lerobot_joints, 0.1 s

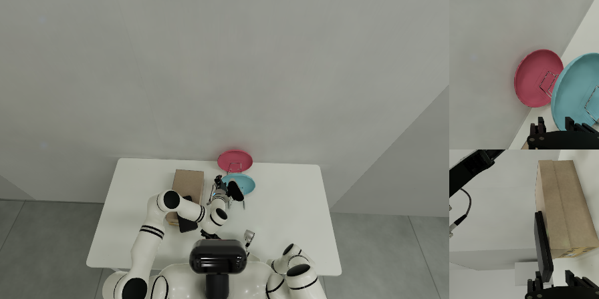R joints 29 117 -24 45 -100 -76 76, 268 59 115, 52 85 0, 0 -1 -100, 41. L joints -101 -103 -5 -81 -35 66 113, 489 -26 204, 80 -9 -60, -56 -48 -67, 37. Camera -83 -3 1300, 57 -3 -82, -2 -100 2
{"right_j1.pos": 29.5, "right_j2.pos": 117.0, "right_j3.pos": -24.3, "right_j4.pos": 44.9, "right_j5.pos": -99.9, "right_j6.pos": -75.7, "right_j7.pos": 75.5, "right_grip.pos": 61, "left_j1.pos": -100.9, "left_j2.pos": -102.8, "left_j3.pos": -5.2, "left_j4.pos": -80.8, "left_j5.pos": -34.9, "left_j6.pos": 66.3, "left_j7.pos": 113.1, "left_grip.pos": 55}

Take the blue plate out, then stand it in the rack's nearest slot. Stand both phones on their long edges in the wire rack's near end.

{"right_j1.pos": 29.5, "right_j2.pos": 117.0, "right_j3.pos": -24.3, "right_j4.pos": 44.9, "right_j5.pos": -99.9, "right_j6.pos": -75.7, "right_j7.pos": 75.6, "right_grip.pos": 59, "left_j1.pos": -103.3, "left_j2.pos": -103.6, "left_j3.pos": -2.3, "left_j4.pos": -78.4, "left_j5.pos": -32.0, "left_j6.pos": 60.2, "left_j7.pos": 119.5, "left_grip.pos": 54}
